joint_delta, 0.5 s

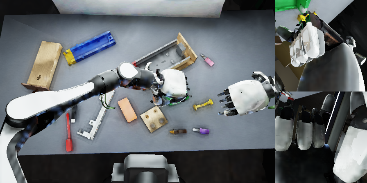R joints -49 -47 86 -89 90 -21, 314 -296 130, -49 -4 -87, 11 -99 -1, 32, tips 39 100 69, 40 44 76, 25 72 4, 39 72 -9, 55 69 -26. L joints 25 -96 88 106 -34 -28, 362 -87 51, -66 -10 -74, 15 -99 0, 14, tips 31 -88 67, 31 -50 67, 17 -69 6, 32 -69 -7, 46 -70 -20. Camera 155 8 867, 29 2 -96, 0 -100 -2

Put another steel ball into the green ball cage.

R500500500500500500507t500499500i500501500 L501468539499490523486t500500500
